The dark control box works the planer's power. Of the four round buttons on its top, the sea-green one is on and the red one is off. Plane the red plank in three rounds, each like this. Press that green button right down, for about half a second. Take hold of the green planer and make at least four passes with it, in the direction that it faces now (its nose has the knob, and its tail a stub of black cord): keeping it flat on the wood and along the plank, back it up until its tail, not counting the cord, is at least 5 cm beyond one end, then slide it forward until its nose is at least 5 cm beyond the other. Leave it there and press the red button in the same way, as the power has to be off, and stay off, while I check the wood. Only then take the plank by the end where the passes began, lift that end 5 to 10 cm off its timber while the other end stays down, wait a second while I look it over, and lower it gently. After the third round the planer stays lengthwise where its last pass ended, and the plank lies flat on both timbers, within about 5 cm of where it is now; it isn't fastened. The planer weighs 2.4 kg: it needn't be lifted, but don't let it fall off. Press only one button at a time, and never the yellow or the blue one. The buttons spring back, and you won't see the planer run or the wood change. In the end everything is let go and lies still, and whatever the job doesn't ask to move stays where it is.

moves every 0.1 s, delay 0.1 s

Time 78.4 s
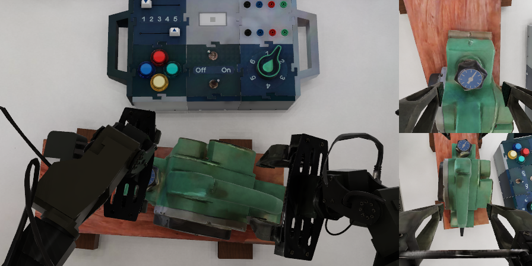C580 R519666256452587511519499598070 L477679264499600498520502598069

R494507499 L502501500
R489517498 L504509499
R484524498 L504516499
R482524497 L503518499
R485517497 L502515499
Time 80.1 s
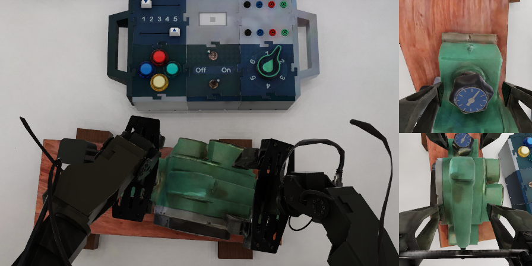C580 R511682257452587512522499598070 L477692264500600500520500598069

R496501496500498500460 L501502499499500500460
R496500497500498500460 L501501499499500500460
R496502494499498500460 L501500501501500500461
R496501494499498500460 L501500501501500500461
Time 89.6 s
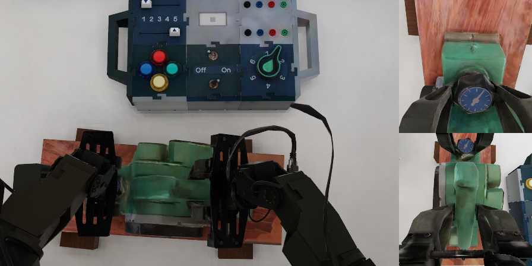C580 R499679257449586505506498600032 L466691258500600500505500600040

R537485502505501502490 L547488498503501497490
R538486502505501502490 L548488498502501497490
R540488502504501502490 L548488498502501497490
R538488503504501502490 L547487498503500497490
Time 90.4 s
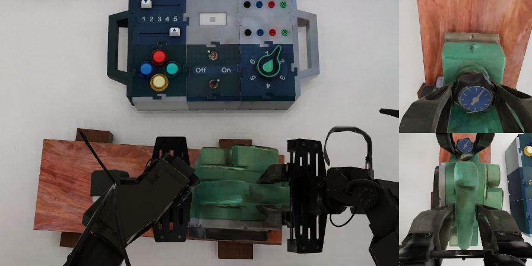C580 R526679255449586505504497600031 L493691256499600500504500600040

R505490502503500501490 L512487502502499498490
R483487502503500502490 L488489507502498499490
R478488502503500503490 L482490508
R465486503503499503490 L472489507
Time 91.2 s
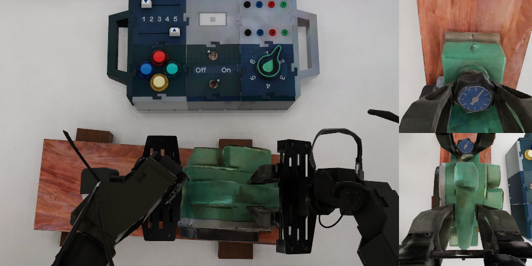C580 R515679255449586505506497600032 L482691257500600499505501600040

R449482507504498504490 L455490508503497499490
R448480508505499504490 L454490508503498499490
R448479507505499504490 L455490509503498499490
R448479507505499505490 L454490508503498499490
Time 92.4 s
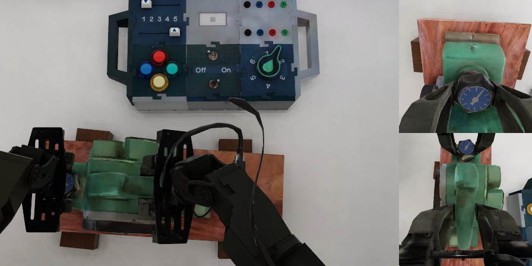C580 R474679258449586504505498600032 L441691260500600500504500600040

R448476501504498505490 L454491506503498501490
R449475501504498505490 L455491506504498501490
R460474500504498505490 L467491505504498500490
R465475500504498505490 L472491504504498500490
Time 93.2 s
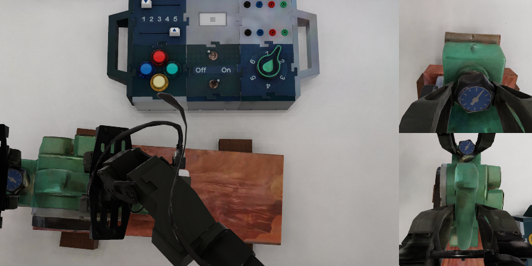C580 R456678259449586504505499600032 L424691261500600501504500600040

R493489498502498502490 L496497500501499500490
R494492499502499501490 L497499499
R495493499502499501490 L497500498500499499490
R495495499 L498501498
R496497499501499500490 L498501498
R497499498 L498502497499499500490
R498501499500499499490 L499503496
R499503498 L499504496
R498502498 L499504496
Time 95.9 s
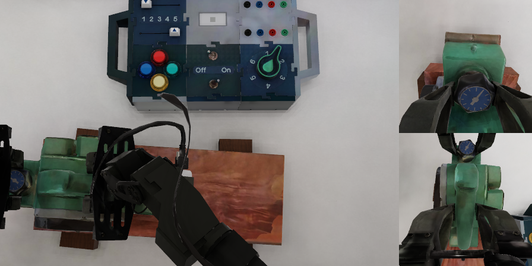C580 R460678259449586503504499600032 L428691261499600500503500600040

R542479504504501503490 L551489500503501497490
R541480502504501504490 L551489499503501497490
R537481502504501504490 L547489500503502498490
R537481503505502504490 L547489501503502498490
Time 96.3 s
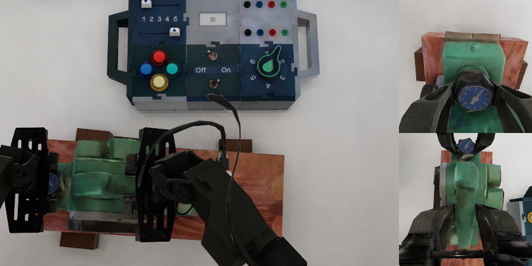C580 R475679258450586503504499600031 L442690260500600500503500600040

R538481503505502504490 L548490501503502498490
R536482503505502503490 L547490500503501497490
R537482503504502503490 L547490500503501497490
R538482503505502503490 L548489499503501497490
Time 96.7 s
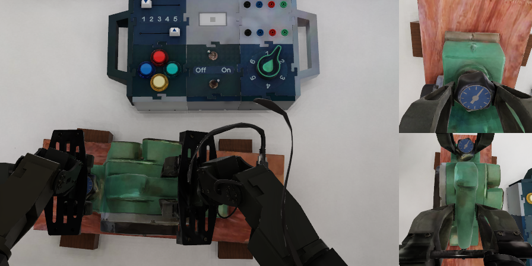C580 R488679257450586504504498600031 L456690259500600500503500600040

R536482503505501503490 L546489499503501497490
R537483503505501503490 L547489499502501497490
R538485503504501503490 L548488499502501497490
R537486502504501503490 L547488499503501497490
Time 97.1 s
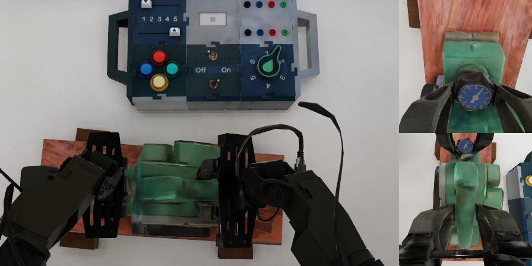C580 R502679257450586504504498600031 L469690258500600500503500600040

R538487502504501502490 L548487498503501497490
R539488501504502502490 L549487498503502497490
R538488501504502501490 L547487498502501497490
R539490500503501501490 L548487497502502497490
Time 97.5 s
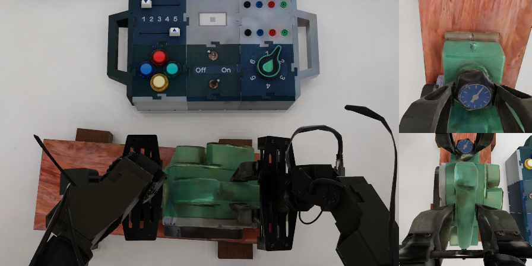C580 R516679256450586505505497600031 L483690257500600500504500600040

R540491501504501501490 L549486496502501497490
R536491501504501501490 L544486498503501496490
R530491501503501501490 L539486498503501496490
R506490501503500502490 L512488502502500498490
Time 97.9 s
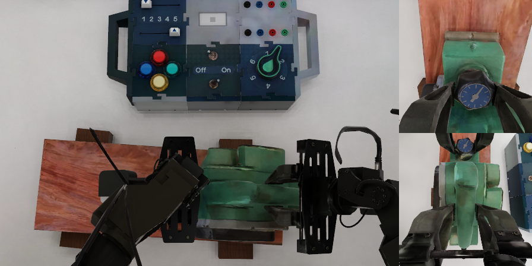C580 R528679255450586505505497600031 L495690256500600500504500600040

R483488501503499503490 L488489507501499499490
R476488501503499503490 L482489508502498500490
R464487502503498503490 L470489508
R455486504503498503490 L461489508502498499490
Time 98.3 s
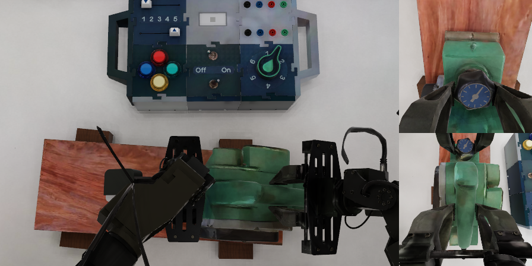C580 R526679255450586505506497600031 L493690256499600500505500600040

R446484505503498504490 L453489510502498499490
R444483506504498504490 L450490509502498499490
R447482506504498504490 L454491509503497499490
R447481506505498504490 L454490508503497499490
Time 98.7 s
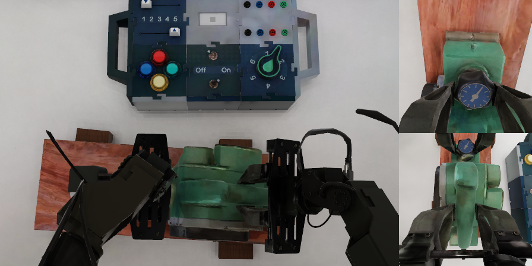C580 R511679255449586505506498600031 L479690257499600499505501600040

R446480507505498504490 L454491508503498499490
R447479507505499504490 L455492508503498499490
R446479506504498505490 L454492508503498499490
R446479505504498505490 L453492507503497499490
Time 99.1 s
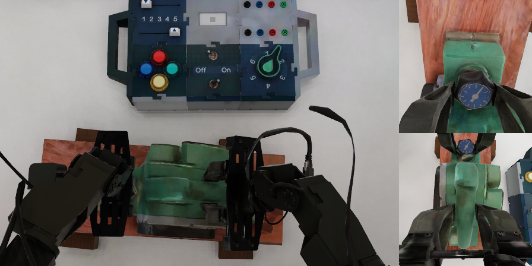C580 R498678256449586505506498600031 L465690259500600500505500600041

R447477505505498505490 L455491507503497500490
R446478504504498505490 L454491506503498500490
R445477504504498505490 L453492506503498500490
R447477503504498505490 L454492507503498500490
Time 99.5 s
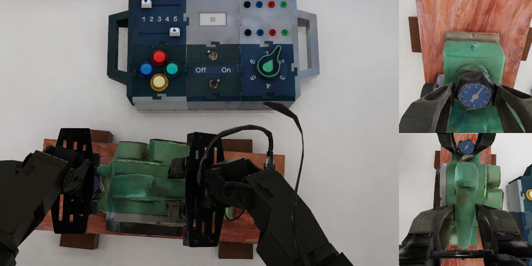C580 R484678257449586504506498600031 L451690260500600500505500600041

R446476503505498505490 L454492506503498500490
R446477502504498505490 L453492506503498500490
R447476501504498505490 L454492505503498500490
R446475501504498505490 L454491505503498501490
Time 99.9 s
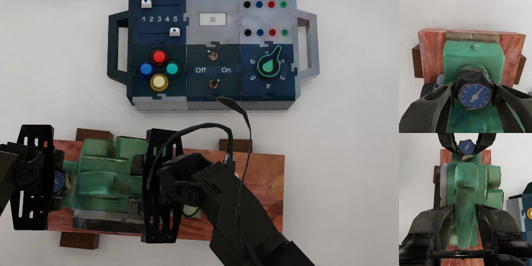C580 R470678259449586504506499600031 L438690261500600500505500600041

R448475500504498505490 L455491505504498501490
R459475499504498505490 L466492504504498501490
R465475498504498505490 L472492503503498500490
R466474499504498505490 L474491504503498500490
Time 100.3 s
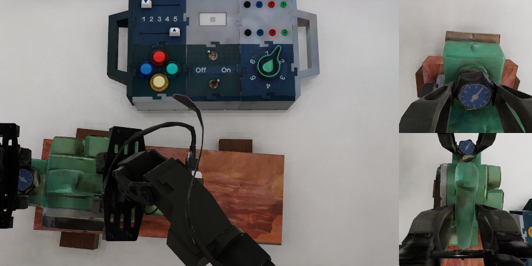C580 R460678259450586504505499600032 L427690261500600501504499600041

R471474499504498506490 L478491503503498501490
R481480498504498504490 L488494502502498500490
R490485498503499503490 L495497500
R492488498502499502490 L497498500501499500490
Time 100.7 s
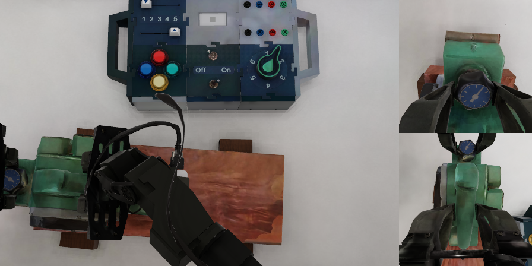C580 R456678259449586504505499600031 L423690261500600501504499600041

R494491498 L498499499
R495493498501498501490 L499500499500499500490
R495495498 L498501498
R496496498501499500490 L499501498
R498499498 L500502497499499499490
R498501498 L500503497
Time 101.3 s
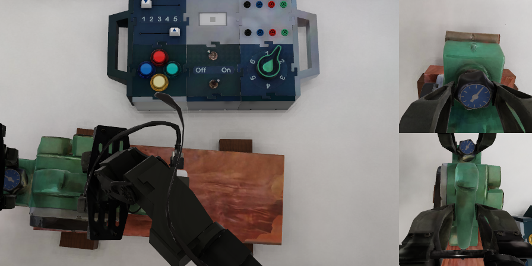C580 R456678259450586503505499600031 L423690261500600501504499600041

R498502498500499499490 L500504496
R499501498 L500504497
R498502498 L500504497
R499501498 L500504496
R499502498 L500504497
R498502498 L500504497
R498502498 L500504496
R498502498 L499504497
R498502498 L499504496
R498502498 L500504497
R498502498 L500504497
R498502498 L500504496
R498502498 L500504496
R498502498 L500504497
R498489502502500502490 L503496500501500499490
R498477506504500504490 L506489503502500499490
R508478506504500503490 L516489502
R518480506504501503490 L526490501502501498490
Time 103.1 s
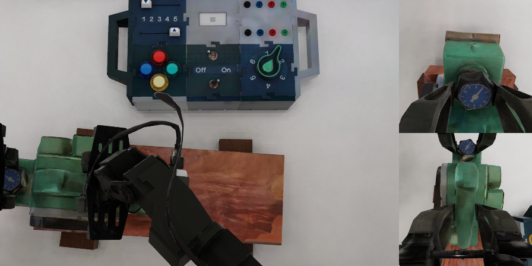C580 R456678259450586503504499600031 L423690261499600500504500600041

R530481505504501503490 L539490500502501498490
R538481504504501503490 L547490499503501498490
R542482503504501503490 L551490499503502498490
R542481503504501504490 L552491499503502497490
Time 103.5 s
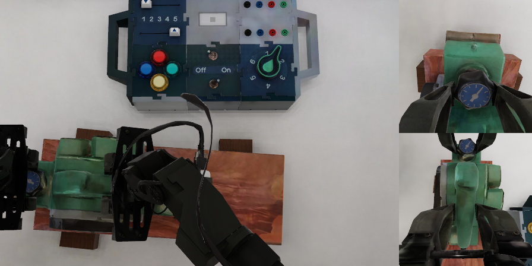C580 R468678258450587503504499600031 L435690260499600500503500600041

R538482503504501504490 L548491499503502497490
R538482503504502503490 L549491500503502498490
R539482503504502503490 L550490499503502498490
R538482503504502503490 L548491499503502498490
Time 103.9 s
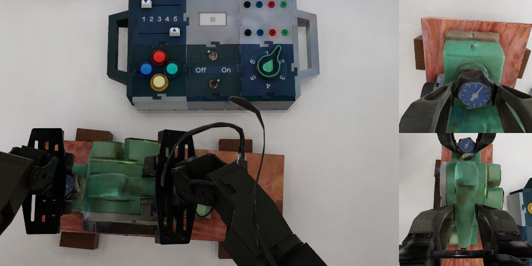C580 R482679258450587503504499600031 L449690259500600500503500600041

R538482503504502504490 L549490499503502497490
R540483503505502504490 L550490499502502497490
R538483503505501503490 L548491498502502497490
R538484503504501502490 L549490498502501497490
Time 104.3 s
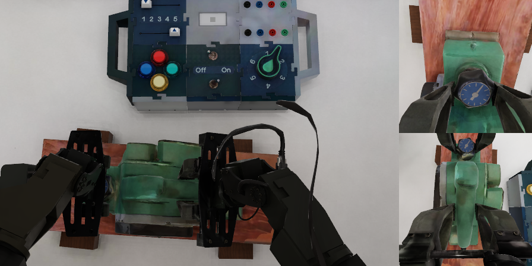C580 R496679257450586504504498600031 L463689258500600500504500600041

R539486502504502502490 L549489497502501497490
R538486502504502502490 L549489497502501497490
R540488502504501502490 L550489497502501497490
R541489502504501502490 L551489497502501497490
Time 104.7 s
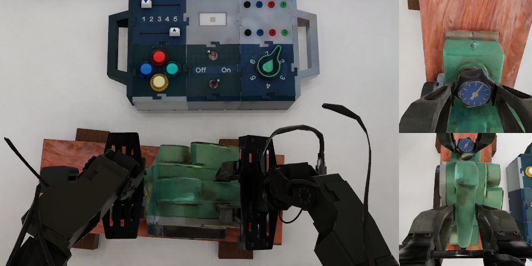C580 R509679256450586504504498600031 L476689257500600500503500600041

R540490500503501502490 L549488497502501497490
R540490500503502501490 L549488496502501497490
R540491500503501501490 L549488495502501497490
R536492500503501501490 L544487496502501496490
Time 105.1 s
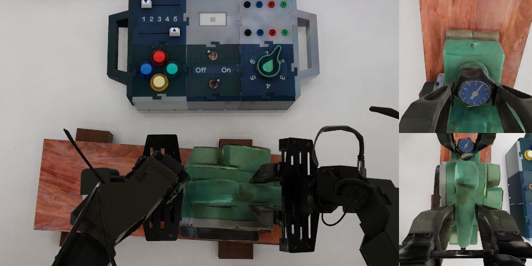C580 R523679255450586504504497600031 L490689256499600499503501600041

R530492500503501501490 L540487496502502496490
R506490501503501502490 L513489501502500498490
R484489500502500503490 L489490506502498500490
R476488501502499503490 L479490508
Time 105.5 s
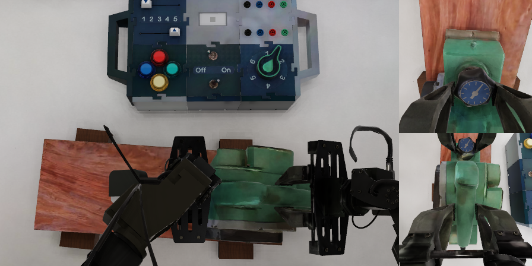C580 R529679254450586505504497600031 L496689256500600500504500600041

R463488502502499503490 L468490508
R452486504503499504490 L458490509
R446485505503499504490 L451491509502498500490
R444484506504498504490 L450491508502498500490
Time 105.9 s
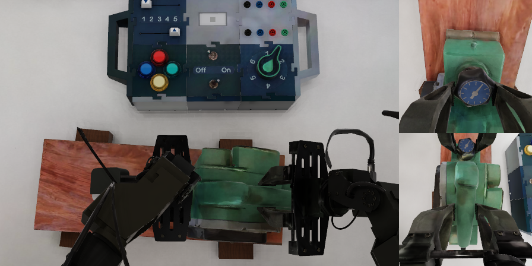C580 R519679255450586505506498600031 L486689257499600499505501600041

R447484506504498503490 L453492508502497500490
R448483506504498503490 L453492508502497499490
R447482506504498504490 L452492508503497499490
R447480506505498505490 L454492507503498499490
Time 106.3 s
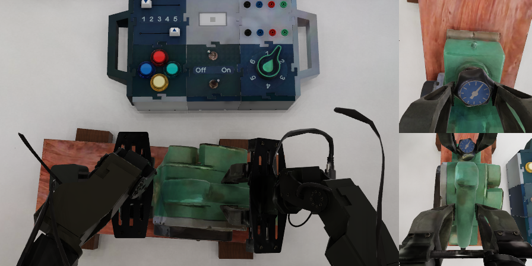C580 R505678255450586505506498600031 L472689258500600499504501600041

R446480506505498505490 L453493507502498500490
R446480506504498504490 L452493507502498500490
R447480505504498504490 L453494506502498500490
R446479504504498505490 L453493506503497500490
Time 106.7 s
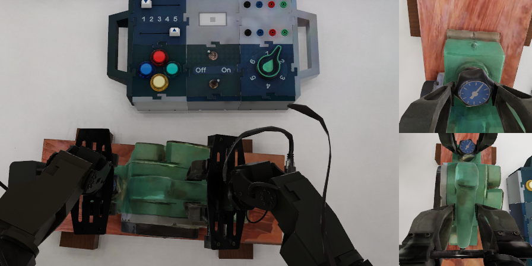C580 R491678257449586504505498600031 L459689259500600499505501600041

R446479504504498505490 L452493506503498500490
R500500500500500500490 L500500500500500500490
R500500500 L500500500500500500490
R504498501 L508499500
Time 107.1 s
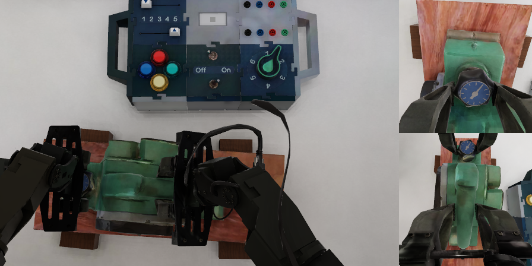C580 R484678257448586504506498600031 L452689260499600499504501600041

R502498500 L507499500
R503499500 L507499500
R497484503503500502490 L505493504503500499490
R492471505505501505490 L504486507505499498490
R491469506506501506490 L504486507505500498490
R480471505506500505490 L492487507504499499490
R467470505506500506490 L478488508504499499490
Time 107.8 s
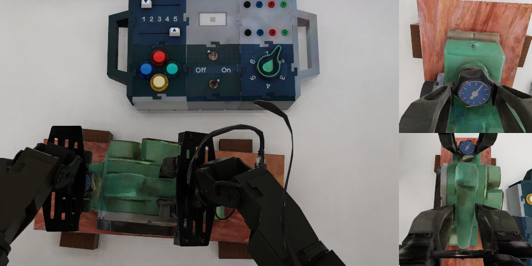C580 R484678257449586504506498600031 L452689260498600499504501600041

R457470505505500506490 L469488508504499499490
R452470504505499507490 L464487507505498499490
R451470503505498507490 L463488505505498499490
R452469502505498507490 L464488505504498499490
